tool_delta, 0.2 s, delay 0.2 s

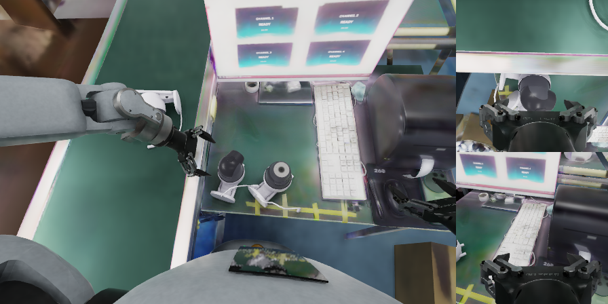R 386 591 168, -11 60 80, 99 -2 15, 102. L -106 629 261, 53 85 -4, 9 -1 100, 102. Camera 772, -9 91 41, 100 10 0

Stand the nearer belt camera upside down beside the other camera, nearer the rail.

L499496491501500500501
